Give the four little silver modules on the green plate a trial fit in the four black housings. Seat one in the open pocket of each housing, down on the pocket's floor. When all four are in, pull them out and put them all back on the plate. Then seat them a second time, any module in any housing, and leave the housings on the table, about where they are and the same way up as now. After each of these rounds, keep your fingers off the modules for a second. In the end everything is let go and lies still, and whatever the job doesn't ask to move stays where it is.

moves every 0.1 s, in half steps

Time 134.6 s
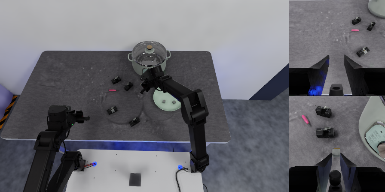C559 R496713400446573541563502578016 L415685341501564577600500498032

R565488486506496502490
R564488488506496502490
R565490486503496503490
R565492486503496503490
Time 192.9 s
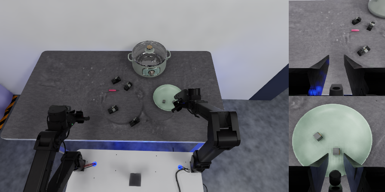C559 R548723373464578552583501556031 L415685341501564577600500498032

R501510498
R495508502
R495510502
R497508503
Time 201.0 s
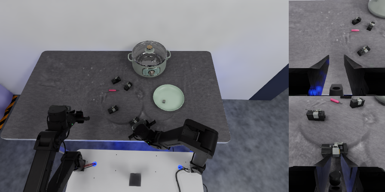C559 R487725339457559568584500554025 L415685341501564577600500498032

R500500500500500500512
hold
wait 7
R501498496
R505494491
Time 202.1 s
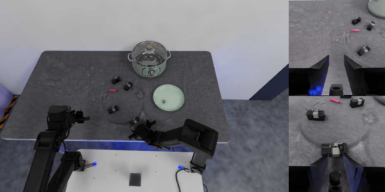C559 R487724339457559568584500554031 L415685341501564577600500498032

R508498490
R512506490
R509508493498502499474
R505502498500502500474
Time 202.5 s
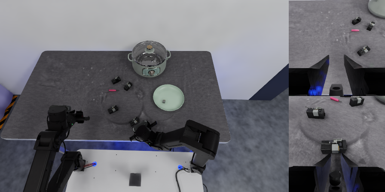C559 R488725338457560568584499554012 L415685341501564577600500498032

R502498501500502500485
hold
hold
hold
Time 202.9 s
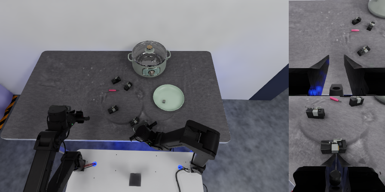C559 R488725338457560568584499554001 L415685341501564577600500498032

hold
R502506501
R499512502
R497514503
R495512507
R495506509
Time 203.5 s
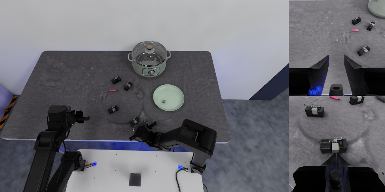C559 R488727338458560568585499553001 L415685341501564577600500498032

R490502509
R493502506
R496502500
hold
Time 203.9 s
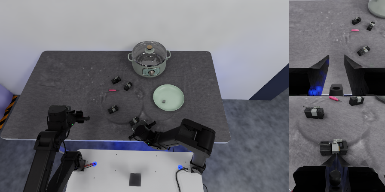C559 R487727339458560568585499553001 L415685341501564577600500498032

hold
hold
hold
hold
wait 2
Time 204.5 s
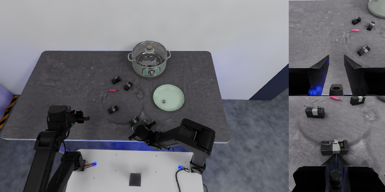C559 R487727339457560568584499554001 L415685341501564577600500498032

hold
R507496494 L514500503
R512492485 L527502508
R529484479500504500500 L546504515500500500500
R546480479498508499500 L559506520500500500500
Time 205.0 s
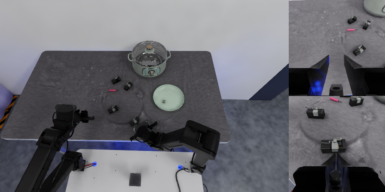C559 R489724337457559568584500554001 L422686342504565576600500494032

R563478487499512497507 L565508520
R570478490499514497507 L564508522500496500500
R574480496497516497511 L564510522501496498500
R576482497497516497508 L564510522501498498500
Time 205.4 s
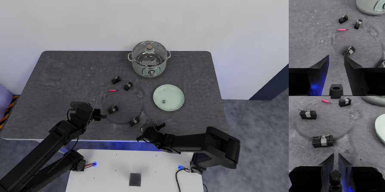C559 R501719335461560570588501548010 L436689346505566575600500492032

R577482499498516495511 L565512520
R577482499498514495507 L567512521503498499500
R577482499498514495511 L567514521503498499500
R575484499497514497507 L566514523503500499500
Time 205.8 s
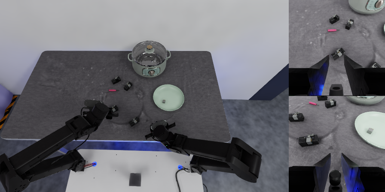C559 R514714335468560573592501539023 L449692349507567574600500491032

R574486498495512496510 L564514522
R574486498495512496507 L567516521500500500500
R574488498496510494505 L567516521
R572488497496510494500 L565518520500500500500
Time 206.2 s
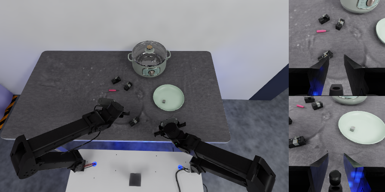C559 R525710336473561575595502532031 L461696352508567573599500489032

R572488497496510494500 L565520520
R571486499493510495500 L567518521502500501500
R569486498495510496500 L568520519500500500500
R566482499495508496500 L565522520500500500500
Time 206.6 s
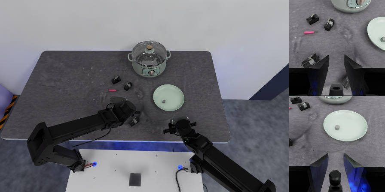C559 R539707337481562576597501524031 L475699356509568573599500487032

R566480499497508497500 L565524520500502500500
R564478501496508499500 L563524520
R562480500496506499500 L566524518501502503500
R562480500496506499500 L566524518
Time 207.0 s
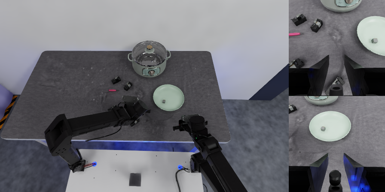C559 R554702338489564576599501514031 L490704360511568572599499485032

R535488498 L563526520499500502500
R508494497 L563528520
R495498496 L561530519499502504500
R499496497 L562532517
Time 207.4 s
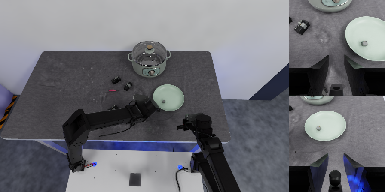C559 R557701338490565576599500513031 L501708363513569572599499484032

R498496499 L560534516499502504500
R496496499 L560536516
L559538518498502506500
L559538518498502506500
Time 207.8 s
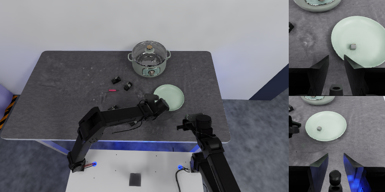C559 R557701338489564576599500514031 L516713367514569571598498482032

L556540517496502505500
L552540515496502505500
L531532508498502506500
L524532505498502506500
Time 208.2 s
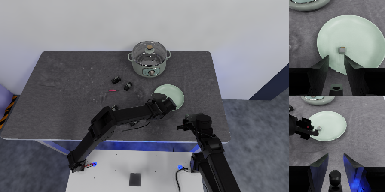C559 R557701338489564576599500514031 L525717370515569570598498480032

L525530507
L519528507
L511530504498500506500
L511528504498500506500
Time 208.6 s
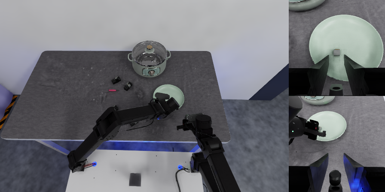C559 R557701338489564576599500514031 L530720372516569570598498480032

L507528503498500506500
L501528503496500505500
L500528504
L499528504
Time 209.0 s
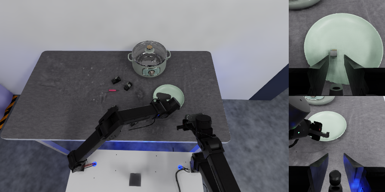C559 R557701338489564576599500514031 L532722373516570570598498479032

L495528507
L495528507
L497526507
L496522505
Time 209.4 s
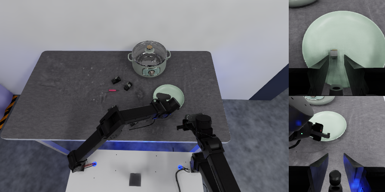C559 R557701338489564576599500514031 L532724374515570569598498480032

L495518502
L496514500
L496514500
L496514500
L496514500
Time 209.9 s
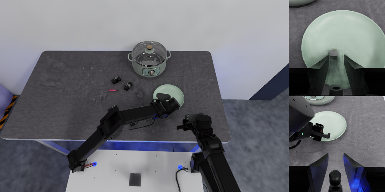C559 R557701338489564576599500514031 L532725374515571569598498480032

L496512500
L496506500
L497504501
hold
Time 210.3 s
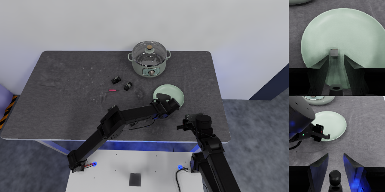C559 R557701338489564576599500514031 L531726374515571569598499480032

hold
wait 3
L497502503
L493504506501498503500
L496502505
